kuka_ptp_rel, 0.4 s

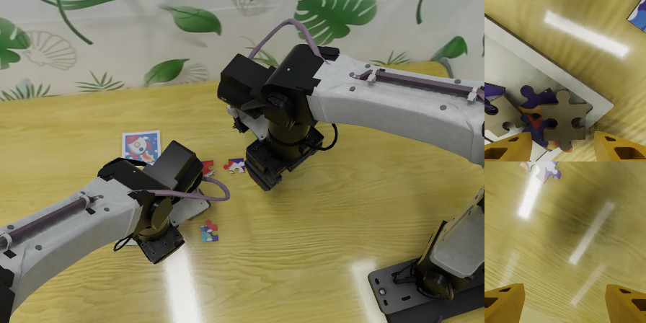R joints 40 98 73 -66 0 15, 231 -114 105, -1 0 -100, 43 -90 -1, 55. L joints -49 99 55 -46 -8 19, 201 119 27, 10 10 -99, -92 -37 -13, 42. Camera -14 23 753, 38 -11 -92, -28 -96 0

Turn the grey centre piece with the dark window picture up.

R: GRIP(56.1)
L: PTP_REL {A1 -0.02, A2 0.24, A3 -0.16, A4 0.35, A5 0.00, A6 -0.01}
L: GRIP(42.1)
